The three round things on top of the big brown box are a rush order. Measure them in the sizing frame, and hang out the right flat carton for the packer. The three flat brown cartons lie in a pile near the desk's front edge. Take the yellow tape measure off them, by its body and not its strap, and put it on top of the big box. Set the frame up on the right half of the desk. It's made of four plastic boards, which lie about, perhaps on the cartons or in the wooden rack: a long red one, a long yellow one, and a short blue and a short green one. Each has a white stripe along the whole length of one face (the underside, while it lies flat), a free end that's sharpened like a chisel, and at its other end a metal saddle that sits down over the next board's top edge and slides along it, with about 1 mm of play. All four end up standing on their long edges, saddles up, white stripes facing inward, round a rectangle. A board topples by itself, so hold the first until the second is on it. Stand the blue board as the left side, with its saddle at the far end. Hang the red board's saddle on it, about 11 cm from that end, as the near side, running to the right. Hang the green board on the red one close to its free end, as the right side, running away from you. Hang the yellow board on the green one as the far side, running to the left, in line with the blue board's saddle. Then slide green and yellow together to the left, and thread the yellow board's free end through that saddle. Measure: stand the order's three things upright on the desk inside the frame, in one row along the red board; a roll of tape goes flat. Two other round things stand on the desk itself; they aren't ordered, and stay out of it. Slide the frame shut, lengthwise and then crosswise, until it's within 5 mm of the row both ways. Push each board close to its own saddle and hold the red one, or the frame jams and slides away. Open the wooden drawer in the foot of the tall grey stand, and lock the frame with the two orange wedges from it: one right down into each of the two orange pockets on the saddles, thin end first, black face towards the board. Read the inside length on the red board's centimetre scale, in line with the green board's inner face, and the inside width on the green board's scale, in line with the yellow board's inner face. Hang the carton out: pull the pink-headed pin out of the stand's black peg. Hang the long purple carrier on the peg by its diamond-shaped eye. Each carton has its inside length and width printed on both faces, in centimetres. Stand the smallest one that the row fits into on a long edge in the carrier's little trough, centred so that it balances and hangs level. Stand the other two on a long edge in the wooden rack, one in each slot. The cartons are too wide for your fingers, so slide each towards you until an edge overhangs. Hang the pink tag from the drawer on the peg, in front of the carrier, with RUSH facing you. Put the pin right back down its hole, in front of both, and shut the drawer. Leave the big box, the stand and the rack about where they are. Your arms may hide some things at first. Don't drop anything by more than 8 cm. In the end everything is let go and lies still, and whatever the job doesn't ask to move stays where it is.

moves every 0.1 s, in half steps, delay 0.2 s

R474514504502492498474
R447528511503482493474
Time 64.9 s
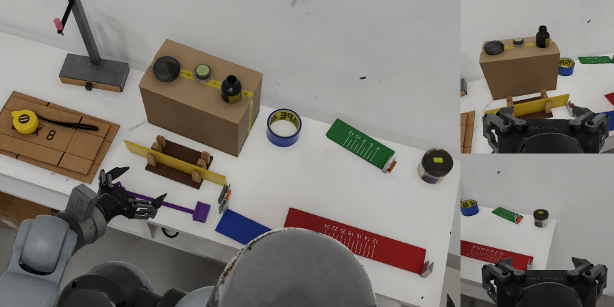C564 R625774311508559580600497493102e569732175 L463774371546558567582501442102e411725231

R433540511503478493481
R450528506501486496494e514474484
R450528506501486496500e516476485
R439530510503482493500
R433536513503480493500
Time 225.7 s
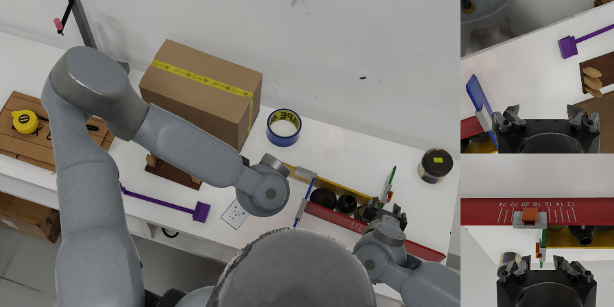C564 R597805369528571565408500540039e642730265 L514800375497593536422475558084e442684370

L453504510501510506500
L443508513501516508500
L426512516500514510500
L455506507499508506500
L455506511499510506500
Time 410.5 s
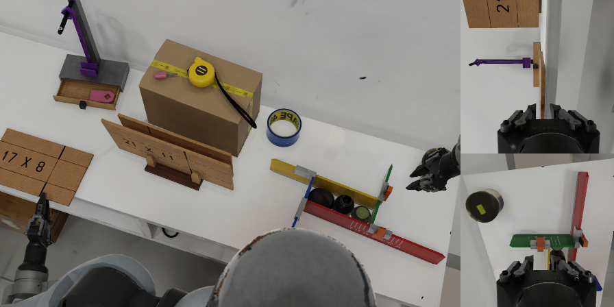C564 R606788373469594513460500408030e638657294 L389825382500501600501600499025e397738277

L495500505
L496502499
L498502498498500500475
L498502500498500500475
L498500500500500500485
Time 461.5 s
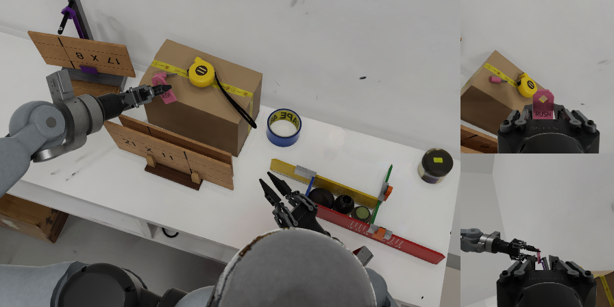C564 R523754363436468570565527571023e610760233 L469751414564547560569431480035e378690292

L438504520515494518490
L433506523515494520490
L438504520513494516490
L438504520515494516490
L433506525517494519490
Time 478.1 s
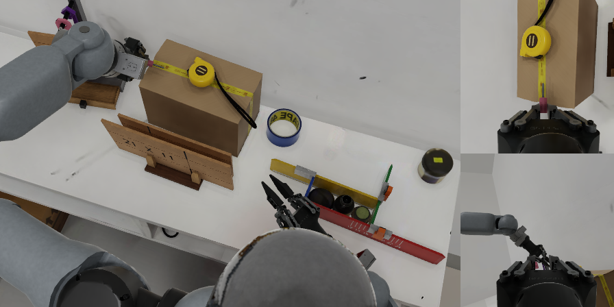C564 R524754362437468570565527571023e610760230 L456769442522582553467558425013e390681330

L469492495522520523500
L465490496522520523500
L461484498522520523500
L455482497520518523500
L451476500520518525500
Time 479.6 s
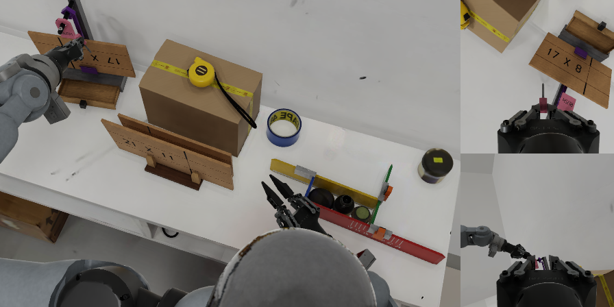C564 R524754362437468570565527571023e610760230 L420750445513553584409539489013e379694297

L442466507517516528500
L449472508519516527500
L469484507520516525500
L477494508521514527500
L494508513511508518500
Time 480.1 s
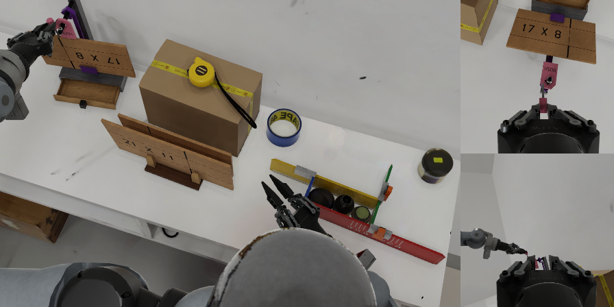C564 R524754362437468570565527571023e610760230 L407740448516540590402515510013e379694291

L501514520504504510500
L508510523503502506500
L500510512
L500510510
L502508512
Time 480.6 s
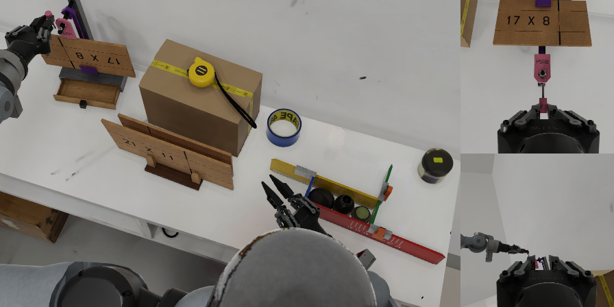C564 R524754362437468570565527571023e610760230 L406740452517534593401502517013e379692293

L504508512
L502508510
L500508512
L502506512
L499504506
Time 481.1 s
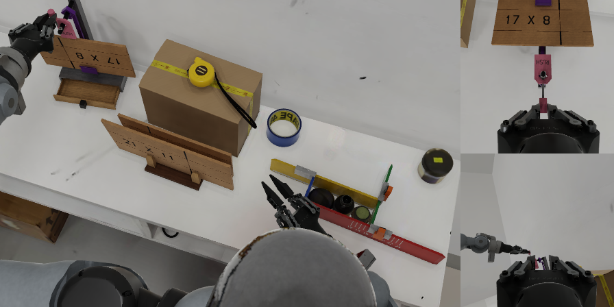C564 R524754362437468570565527571023e610760230 L407741454517534592401502517013e379692296

L498504502
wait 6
L500504500
L500508500
L500510500
L498510500
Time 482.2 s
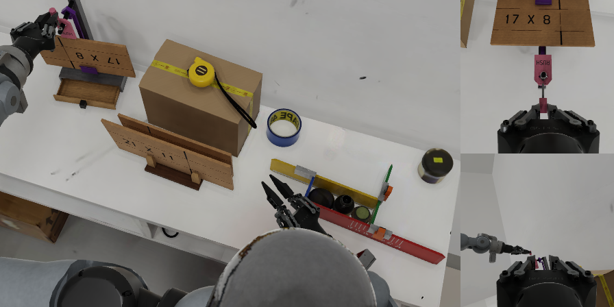C564 R524754362437468570565527571023e610760230 L407742455516534593401502517013e379691298

L498506500
L500504500
hold
hold
hold
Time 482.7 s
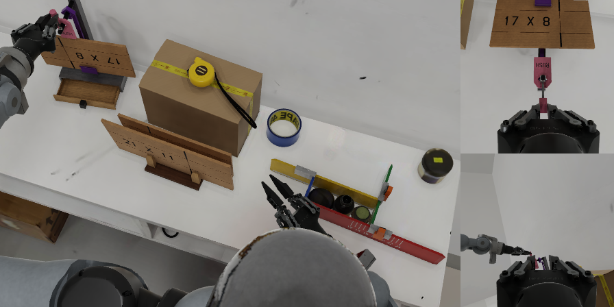C564 R524754362437468570565527571023e610760230 L407743456516534592401502517013e379691299

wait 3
L500502500
L500504500
L500506500
L500506500
L498506500
L498506500
L500506500
L500506500
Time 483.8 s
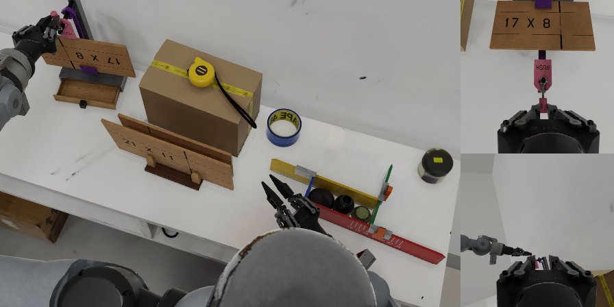C564 R524754362437468570565527571023e610760230 L407744456516534593401502517013e379691299

L500508500
L500510500
L500510500
L500510500
L500510500
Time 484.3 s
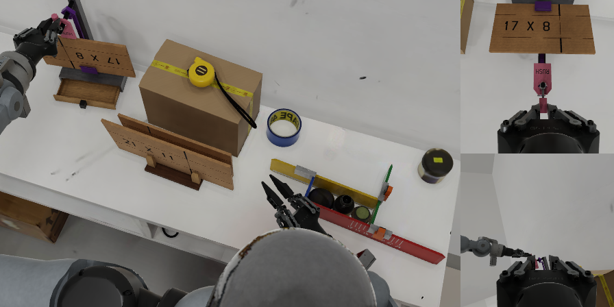C564 R524754362437468570565527571023e610760230 L407747456516535592401502516013e379690300

L500510500
L500510500
L500512500
L500510500
L500508500
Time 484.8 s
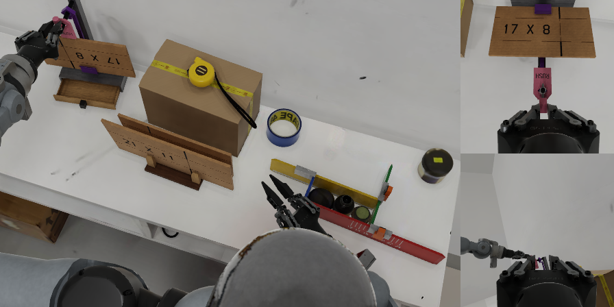C564 R524754362437468570565527571023e610760230 L407749456516534592401502516013e380690301

L500504500
L500504500
L500504500
L500504500
hold
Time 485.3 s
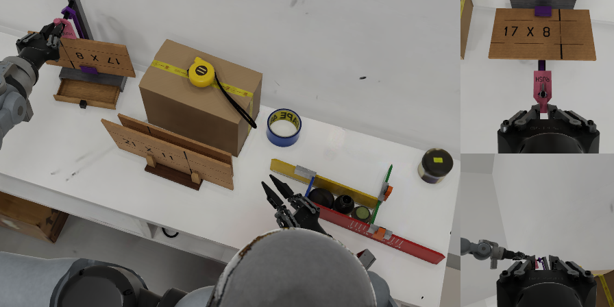C564 R524754362437468570565527571023e610760230 L407751456516534592401502517013e380690302

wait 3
L500502498
L500502498500502502523
L500502498500500502523
L498500500500500500518
L500498500500500500505
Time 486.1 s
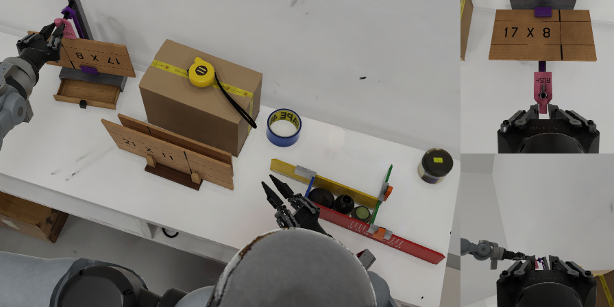C564 R524754362437468570565527571023e610760230 L407751455516534592401501517024e380690302

hold
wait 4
L495488472
L491478445
L493486457
L502512463503502495500
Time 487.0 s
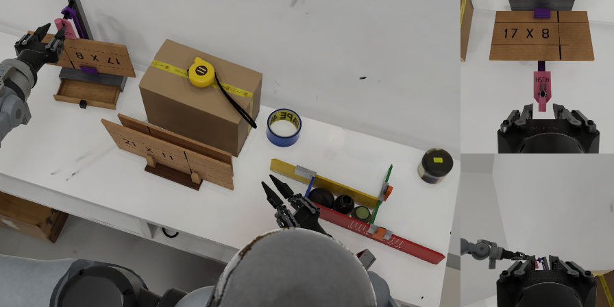C564 R524754362437468570565527571023e610760230 L406750452516535592401501517035e379690299

L499536456507502495500
L486552450
L493556459502500498500
L499558468506500497500
L492574465501500496500
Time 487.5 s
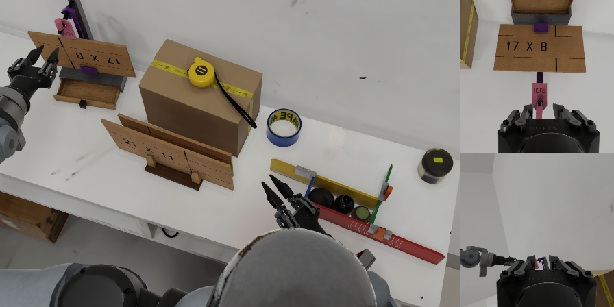C564 R524754362437468570565527571023e610760230 L404755441516531594401503516035e378691289

L492550477
L493548481
L496556478502500498500
L493574471e503518518
L493550481e502526502
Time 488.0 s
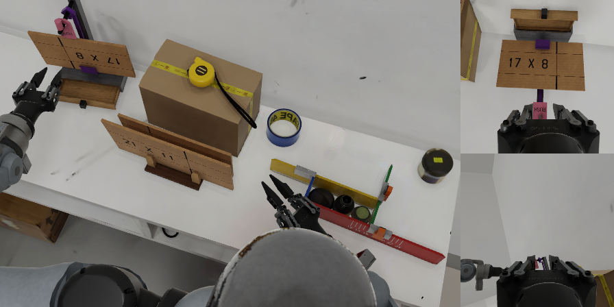C564 R524754362437468570565527571023e610760230 L403768435517528594402505517035e379691291

L494546489
L496558490500500498500
L495576485496500499500e507536517
L494550491e506544487
L496550501492500501500
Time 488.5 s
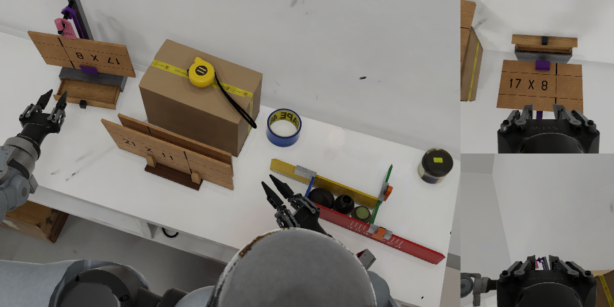C564 R524754362437468570565527571023e610760230 L402782430518528594402506516035e379694297

L502560510488500502500
L502570512487500504500e511550508
L497548507492500503500e511548490
L497544517488500504500
L503556530481502507500
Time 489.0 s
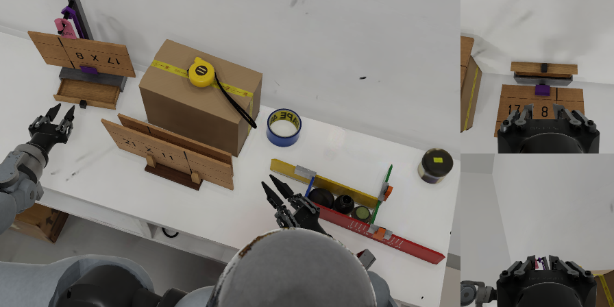C564 R524754362437468570565527571023e610760230 L403799430518537591402506517035e382705298

L506556539479502508500
L500534524487500504500
L500534524487500506500
L503554532479500509500
L505550544479500508500
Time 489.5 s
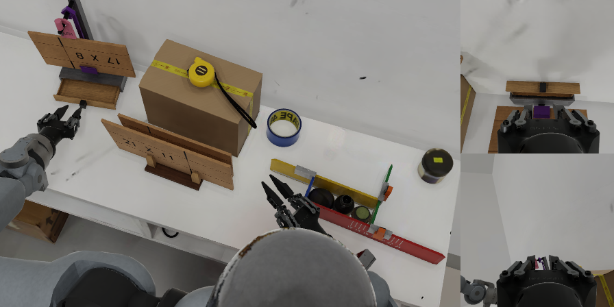C564 R524754362437468570565527571023e610760230 L404811436516551584402503517035e385713303

L502534548488500504500
L502524550
L503516546
L503506544
L498498527
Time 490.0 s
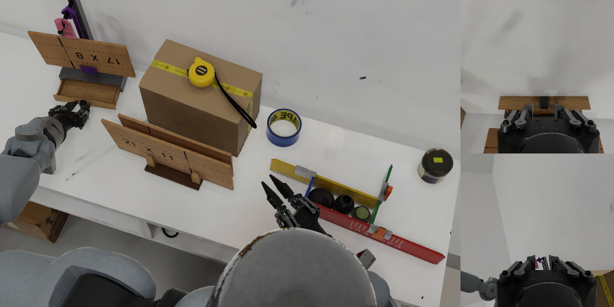C564 R524754362437468570565527571023e610760230 L406821446515561578402501518035e391723311

L498498525
L502500526
L505498530
L503498516
L502498514
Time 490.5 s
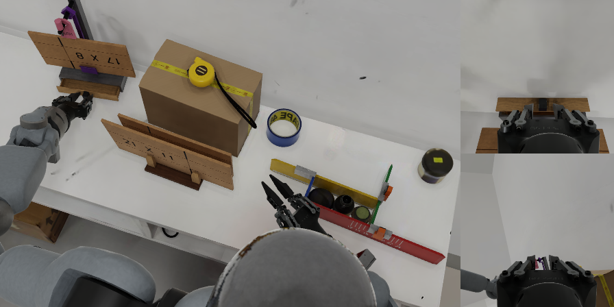C564 R524754362437468570565527571023e610760230 L407822454514561578402501517035e396728315

L502500514
L503498516
L502498514
L502498514
L503498516
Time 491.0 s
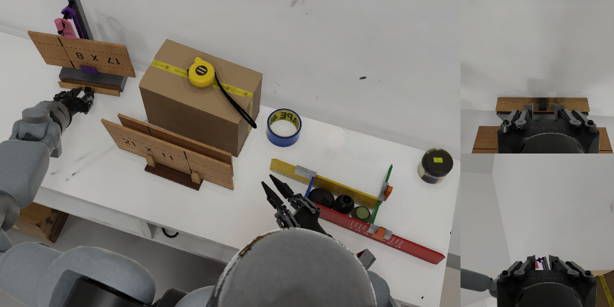C564 R524754362437468570565527571023e610760230 L407822457514561578401501517035e398730318

L502498512
L501498506
hold
hold
hold
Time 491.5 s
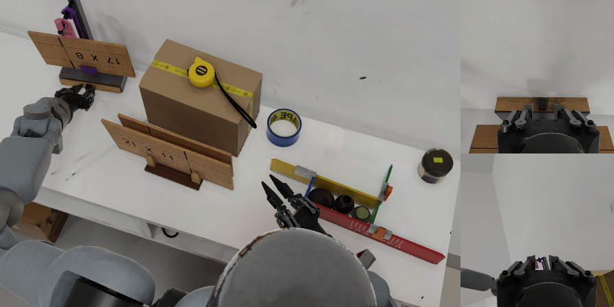C564 R524754362437468570565527571023e610760230 L407821459514561578401501517035e399731320

L503500504
L503500508
L503500508
L503500508
L503498508
L504496510
L500500500
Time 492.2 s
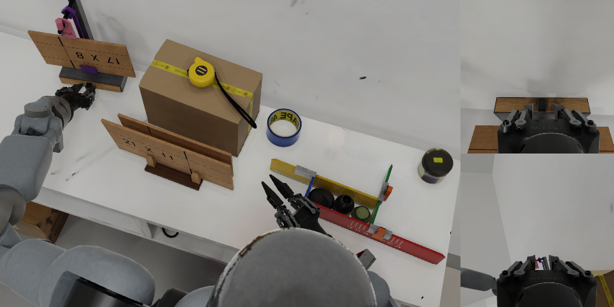C564 R524754362437468570565527571023e610760230 L407822460514561578401501517035e400731321

L500500500
hold
hold
hold
L493474469
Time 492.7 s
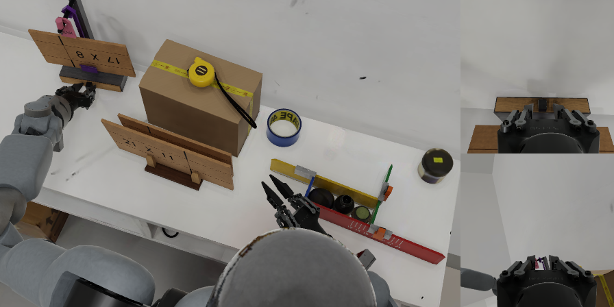C564 R524754362437468570565527571023e610760230 L407822461514561578402501517035e399730320

L485448436
L479436422
L493436422
L491442418
L486444425
L500468451
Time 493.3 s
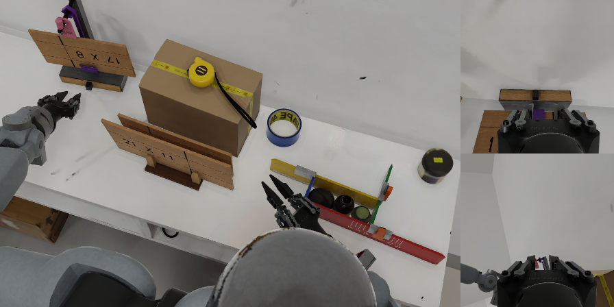C564 R524754362437468570565527571023e610760230 L401809445513560579401501516035e387713310

L513494478
L509504490e501486508
Le501490508
hold
L499504496
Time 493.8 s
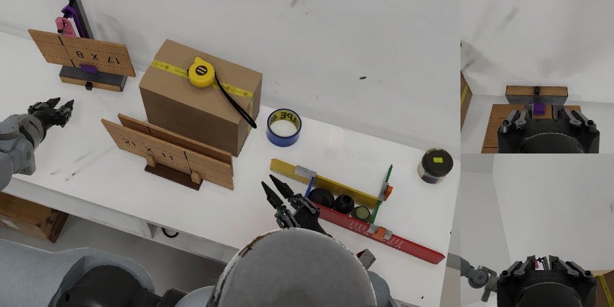C564 R524754362437468570565527571023e610760230 L400803437514561578402501517035e382694311

hold
hold
hold
hold
hold
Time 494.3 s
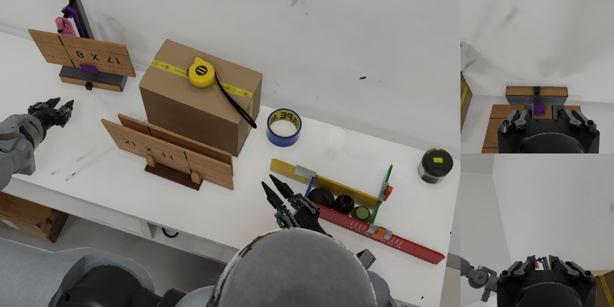C564 R524754362437468570565527571023e610760230 L400803437514561578402501517035e382694311

hold
hold
hold
hold
hold
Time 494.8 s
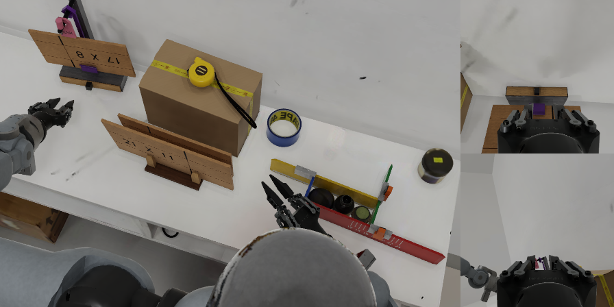C564 R524754362437468570565527571023e610760230 L400803437514561578402501517035e382693312

hold
hold
hold
hold
hold
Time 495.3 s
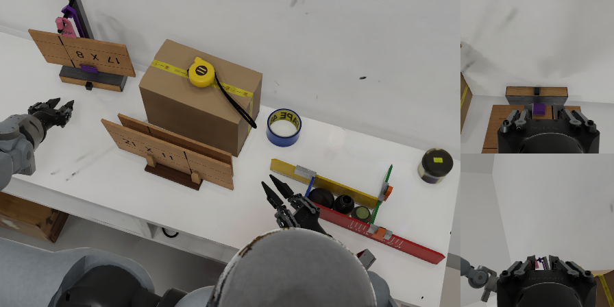C564 R524754362437468570565527571023e610760230 L400803437514561578402501517035e382693312

done
